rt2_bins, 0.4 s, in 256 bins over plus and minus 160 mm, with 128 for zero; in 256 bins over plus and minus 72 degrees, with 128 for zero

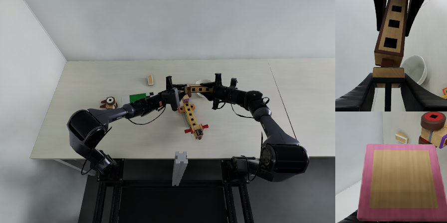R 323 -139 263, 57 69 -44, -58 -3 -81, 31. L 327 -49 251, 57 -79 -23, -58 -19 -79, 30. Camera -170 16 934, 48 1 -88, 2 -100 0

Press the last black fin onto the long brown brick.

0 128 128 128 128 128 128 255 128 128 129 128 128 128 255
